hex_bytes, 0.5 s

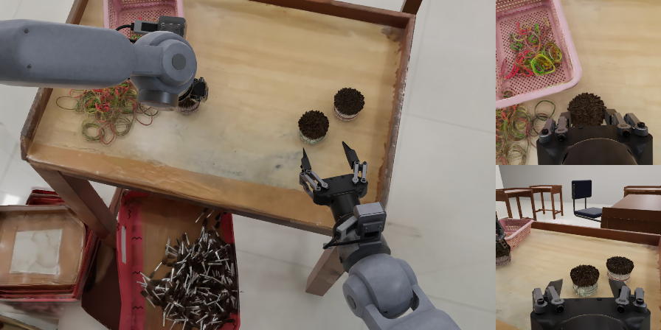R 136 935 430, -17 35 92, 98 0 18, 71. L -119 970 558, 2 93 37, 99 2 -10, 48. Camera 1193, 0 92 39, 100 0 0

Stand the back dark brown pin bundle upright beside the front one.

7F47FE7FC80080080031B8ECB447346FC818A6989D
